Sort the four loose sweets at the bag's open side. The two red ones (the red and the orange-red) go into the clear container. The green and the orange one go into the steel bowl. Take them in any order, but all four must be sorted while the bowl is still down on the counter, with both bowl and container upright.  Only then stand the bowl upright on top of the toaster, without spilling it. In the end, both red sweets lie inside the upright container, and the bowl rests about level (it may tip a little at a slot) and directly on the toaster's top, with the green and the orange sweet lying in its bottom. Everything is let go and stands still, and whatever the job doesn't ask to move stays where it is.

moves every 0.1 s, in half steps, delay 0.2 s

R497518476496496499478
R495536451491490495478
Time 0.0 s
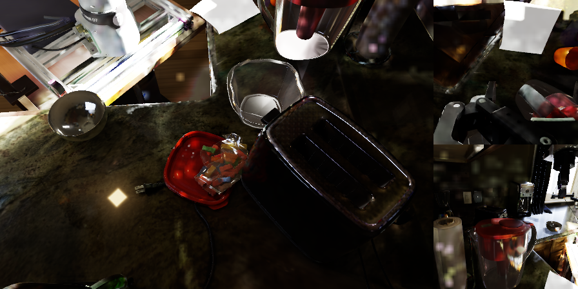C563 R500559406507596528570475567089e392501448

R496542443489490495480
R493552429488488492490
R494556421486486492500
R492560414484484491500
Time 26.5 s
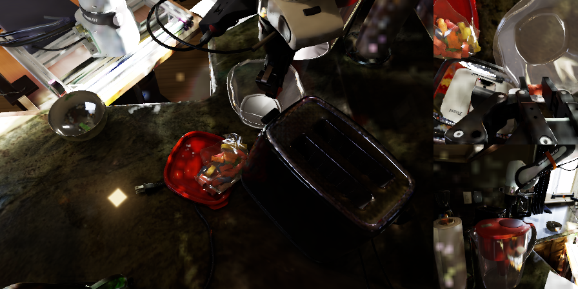C563 R528609340505600499547499588024e440494411

R485532546
R483546522494504500490
R485564510494504500490
R488576505494504500490
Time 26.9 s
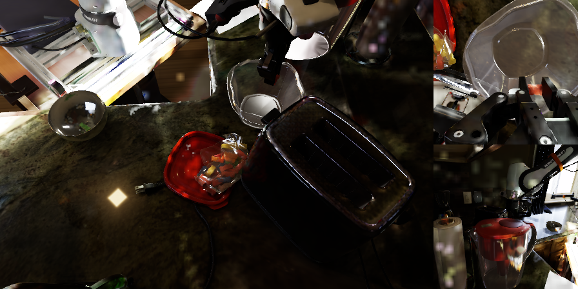C563 R528613349504600500545498589024e440493412

R491582502496504501490
R496578501
R498568501
R497544503
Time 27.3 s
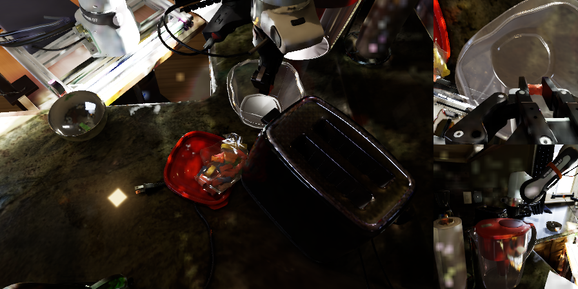C563 R527624349503600499546500589024e444495410

R499534504
R498528506
R498526506
R498524506
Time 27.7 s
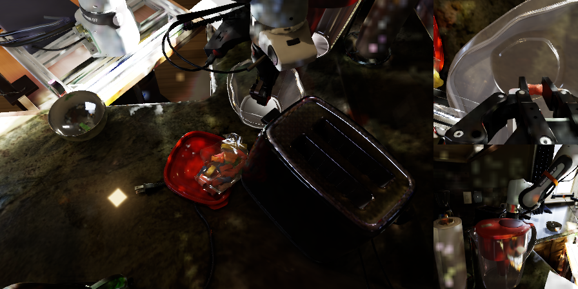C563 R527631349503600498546500589024e448496408

R498524508
R498522508
R498522508
R496520507
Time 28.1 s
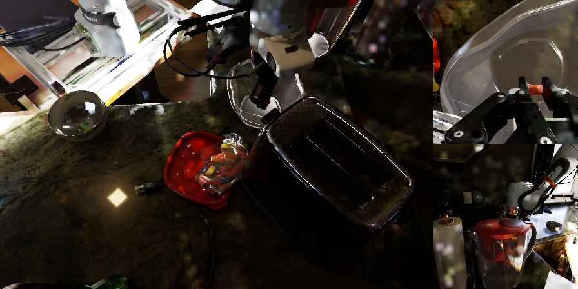C563 R528634349503600498546500589024e450497407

R496514507
R496508507
R496504507499500498514
R496500507499500498514
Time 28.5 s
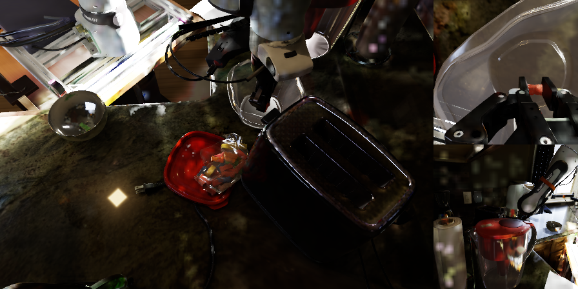C563 R528637349503600498547500588024e452498406

R496500507499500498514
R496498507498500499506
R496496505
R497494503
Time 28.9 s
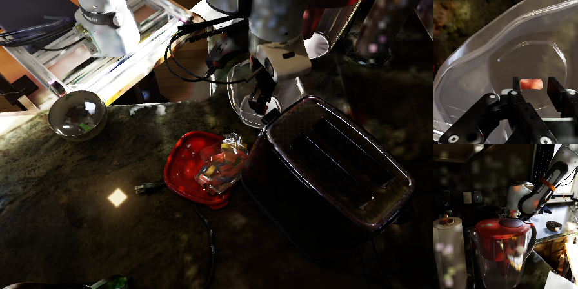C563 R528638349503600498547500588038e452498406

R498492501
R498494501
R498496499
hold
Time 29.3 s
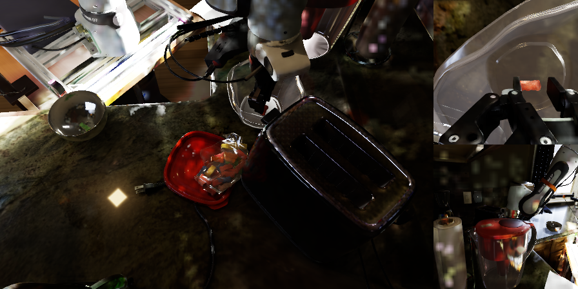C563 R528637349504600498546500589037e452498406

hold
R497502497
hold
hold
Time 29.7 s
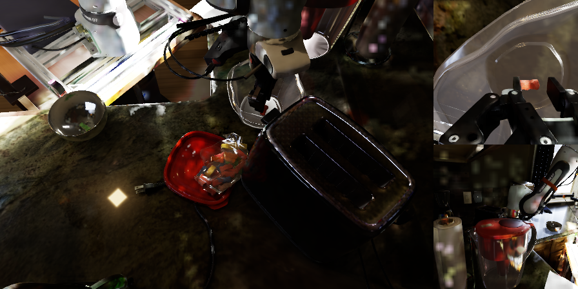C563 R528637350504600497547500588037e451498407

hold
hold
hold
hold
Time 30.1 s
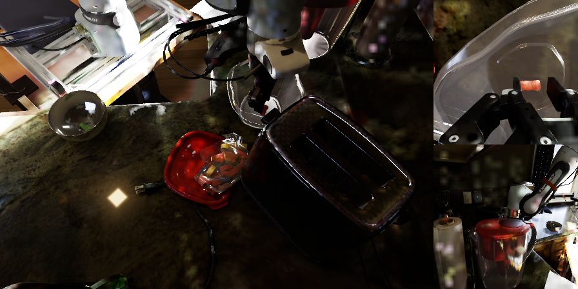C563 R527637349504600497547501588037e450497407

R500470500
R498438501
R497402503
R494376505
R482366503502498499489
R471368500502498499489
R443402494503492497491
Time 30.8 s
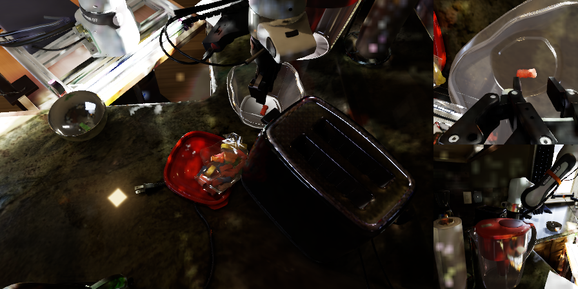C563 R527623349504600496547501588034e442494411

R420436487504486495500
R403464484504480495500
R419484491504482495500
R422492490504480493500
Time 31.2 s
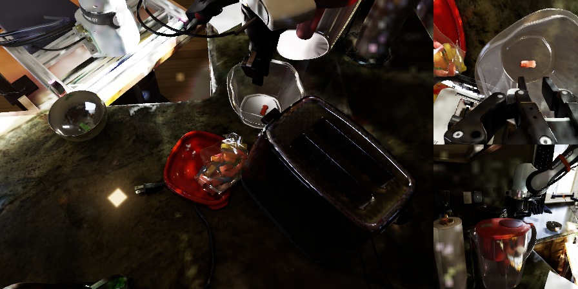C563 R519610347507600496544500590025e431492416

R423494484505478491500
R418496474503476488500
R440496478503482488500
R452502463502482486500
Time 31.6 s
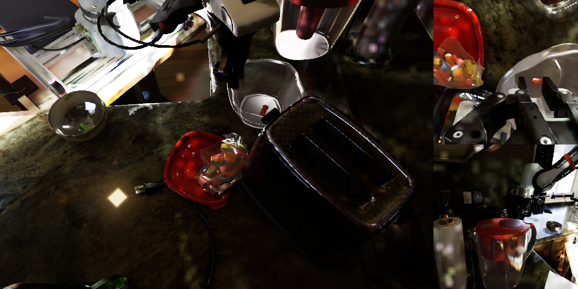C563 R507610344509600499536498593025e423491418

R467510449502478486500
R468520430501476484500
R475530414500476485500
R487536402500476485500
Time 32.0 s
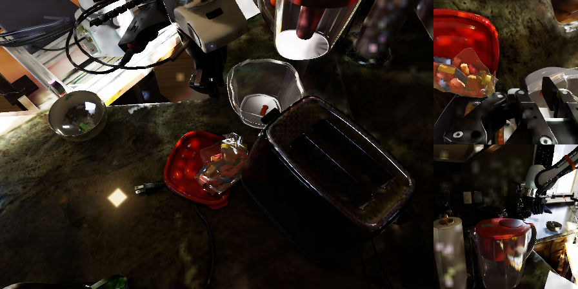C563 R499611338514599501527495596025e421491417

R500538398499478489500
R511530412498482493500
R516528417497486497500
R519524426497490497500
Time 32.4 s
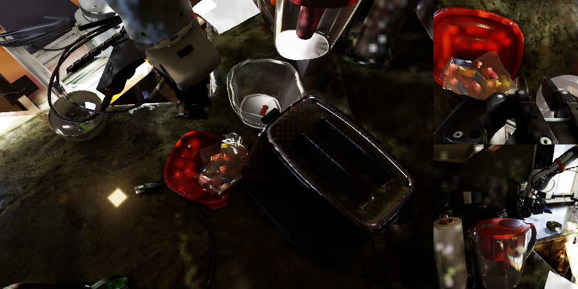C563 R494616327520598504518492598025e425492412

R518520432497492497500
R514518437499494498500
R512514445
R511512453
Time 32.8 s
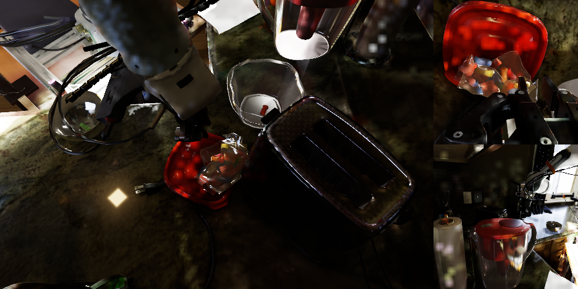C563 R494619320521598504515492599025e432493407

R512508460
R511508462
R511506463
R509506463
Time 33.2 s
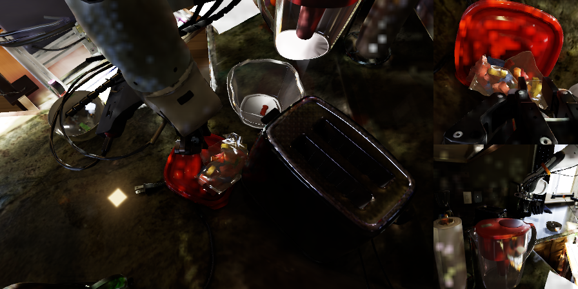C563 R494621316520598504515493599025e436494405

R509504469
R507502475
R508502479
R509500484
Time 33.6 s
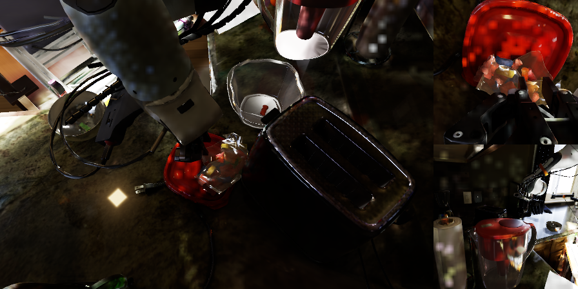C563 R494622314520598503515494599025e439495403

R508500486
R507500492
R505500497
R504500501
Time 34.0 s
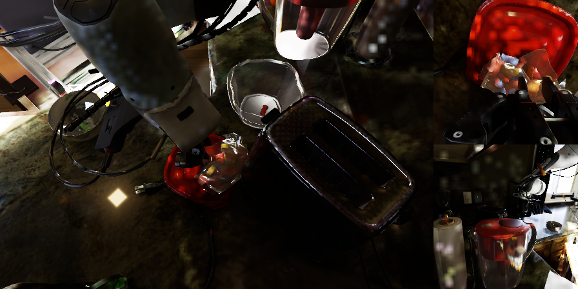C563 R495622311521598504514493599025e440496402

R503500503
hold
hold
hold
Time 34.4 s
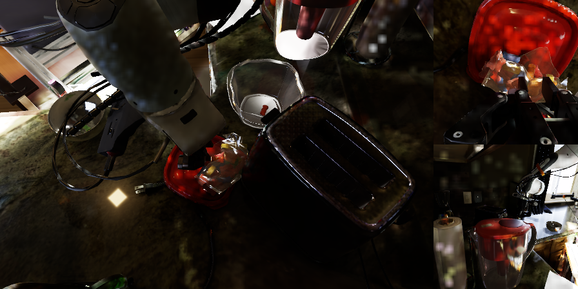C563 R496622311521598505513493599025e441496402

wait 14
R502516507506502500500
R505534512515502500500
R509550513518502501500
R507558506516500503500
R508552494510498503500
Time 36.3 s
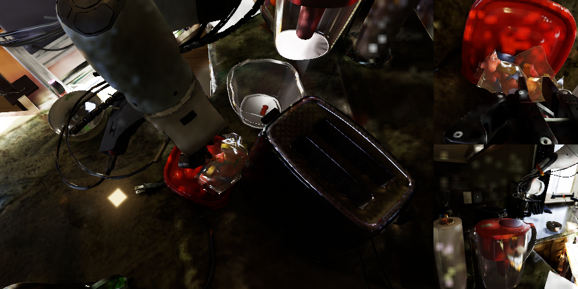C563 R496624314523597509515487598025e442497401

R510546488505498504500
R510540486
R508534486
R506532485
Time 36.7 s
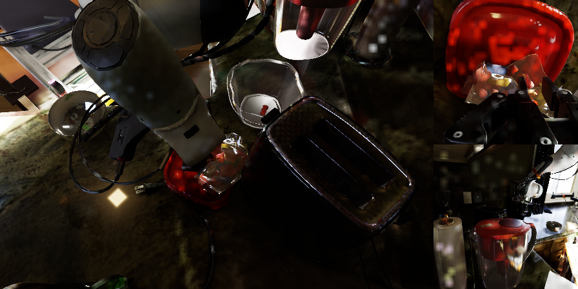C563 R497630316522597513516483597025e446498398

R505526483
R506526481
R506528481
R506526481
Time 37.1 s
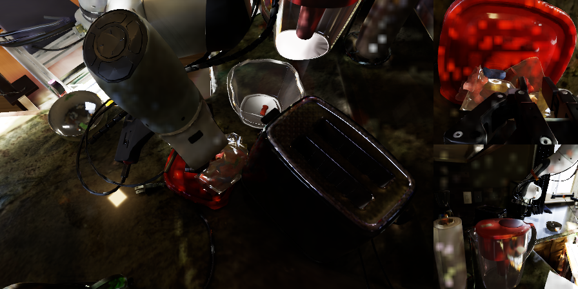C563 R498633317522596515516482597025e448499397

R504524478
R504520478
R503518476
R503516476
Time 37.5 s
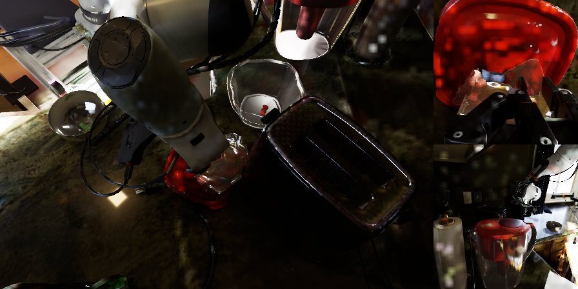C563 R498634317522596516515481597025e449500397

R503514476
R503514476
R502514480
R502512486
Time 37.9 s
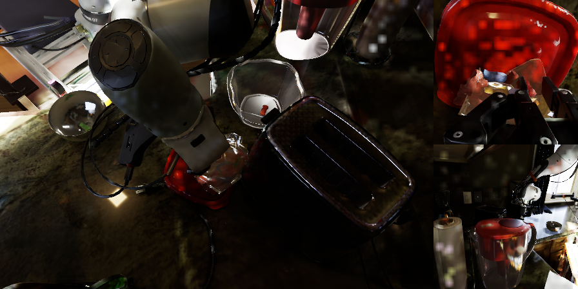C563 R498635316522596515515482597025e450501396

R502506492498498499476
R501502498500498500476
R500498500500500500479
R499496502500500500488
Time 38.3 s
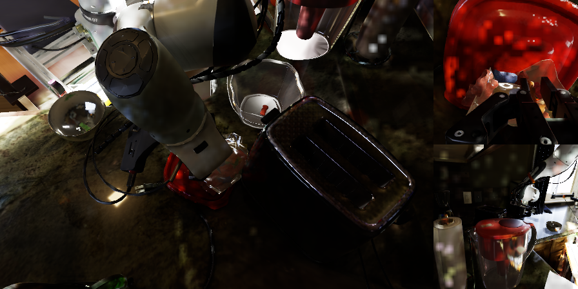C563 R499637314521597514514483598013e451502395

R499496504500500500491
R499498504500500500492
R499498504500500500492
R499498504
R499498504
R499498504
R499498504
R499498504
R499498504
R499498504
R499498504
R499498504
R499498504
R497498503
R497498503
R497498503
hold
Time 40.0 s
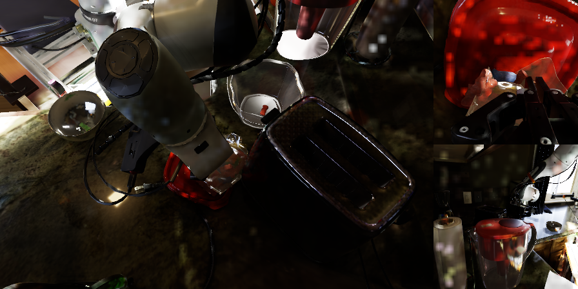C563 R499636314522597513514483598009e451502395

hold
hold
hold
hold
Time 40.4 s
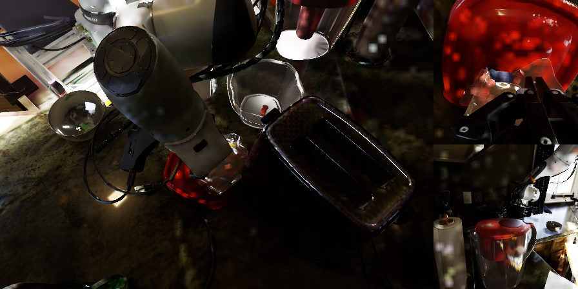C563 R498636315522597514514483598009e451501395

hold
R489494501
R479486502
R463462506499496502492
R454438509497492503492
R431414522496484505492
R413398535496480505492
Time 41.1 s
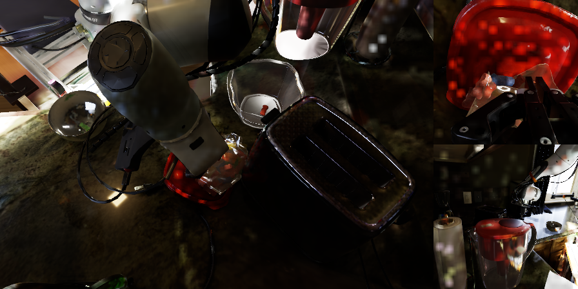C563 R494634314519597512512486598009e447499397

R403414547498478506492
R401434553499480504492
R403456555499480504492
R430476546501486502492
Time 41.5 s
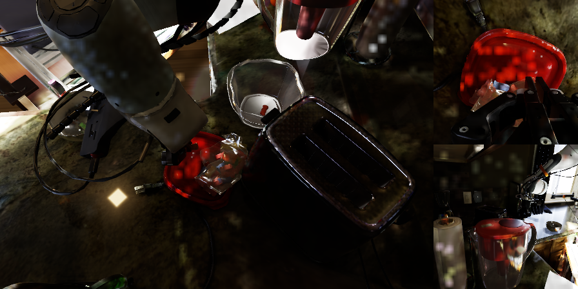C563 R482621316513599509501491600009e435494404

R429484544501486504492
R424488540501486504492
R409490540500484506492
R428490531501488502492
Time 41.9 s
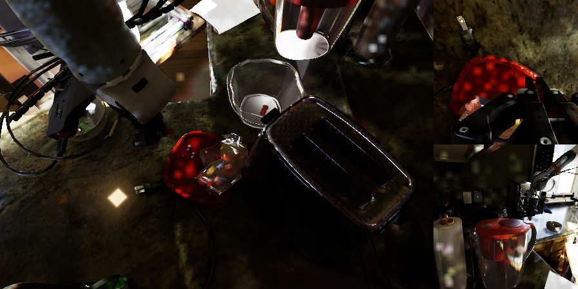C563 R471619322509599507494493600009e423492411

R426488533499486502492
R419486535499482504492
R408488538498480506492
R426488533501486502492
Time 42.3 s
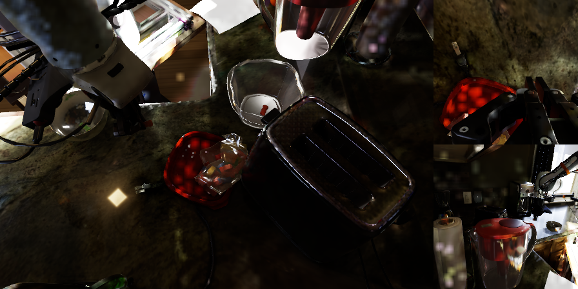C563 R460618325506600505487495599009e416492417

R424486534501484502492
R419486535499480504492
R406486537498478508492
R427488531499484504492
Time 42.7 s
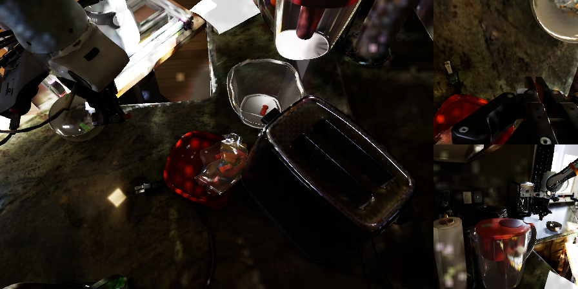C563 R449617329502600503479498598009e409492424

R424488534502490501492
R419488535504494499492
R418488532
R411498535
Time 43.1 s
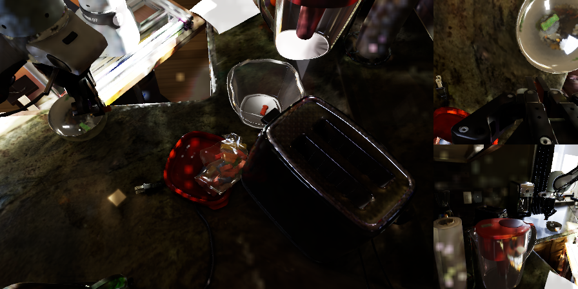C563 R439617333499600500473499596009e403494431

R408506538
R428508531
R449528525
R468546518
